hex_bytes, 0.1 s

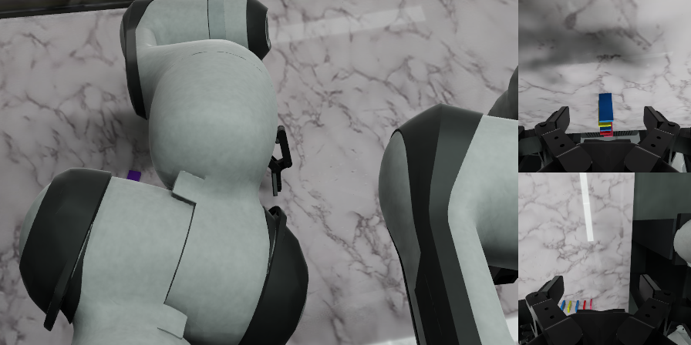R 221 644 235, -1 100 -4, 10 -3 -99, 85. L -22 895 386, 8 72 -69, 100 -4 8, 85. Camera 945, 0 91 43, 100 0 0

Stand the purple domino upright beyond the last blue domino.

80080080080080080000A7DC7AF7888187FA9C0002
